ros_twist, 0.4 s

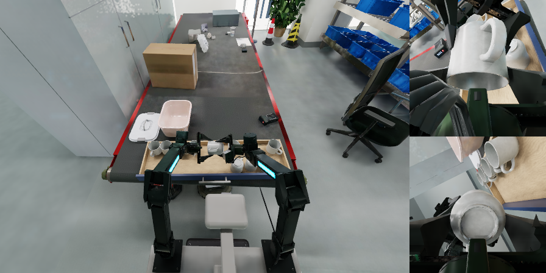R 458 1 226, 31 90 -29, -48 -11 -87, 76. L 463 41 220, 26 -88 -39, -83 0 -55, 78. Camera -66 53 959, 64 3 -77, 1 -100 -3

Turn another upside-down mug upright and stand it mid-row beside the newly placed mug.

right_twist: {linear: {x: -0.003, y: -0.013, z: 0.002}, angular: {x: 0.00, y: 0.01, z: 0.00}}
right_gripper: {position: 0.088}
left_twist: {linear: {x: 0.004, y: -0.001, z: -0.006}, angular: {x: 0.06, y: -0.01, z: -0.02}}
left_gripper: {position: 0.037}
